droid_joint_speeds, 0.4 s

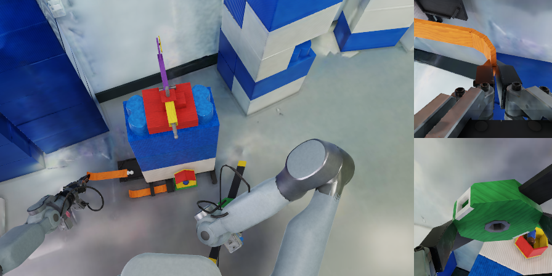R joints -135 -75 68 129 -38 1 -64, 330 -128 297, 37 -17 -91, -51 78 -36, 82. L joints 55 -22 24 -79 82 5 -5, 476 424 146, 74 -20 -64, -10 91 -40, 5. Camera 52 -42 1570, 40 0 -92, 4 -100 2

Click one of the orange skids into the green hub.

[0.00, 0.00, 0.00, 0.00, 0.00, 0.00, 0.00, 0.31, 0.12, 0.12, 0.02, -0.21, -0.07, 0.02, -0.11, 1.00]
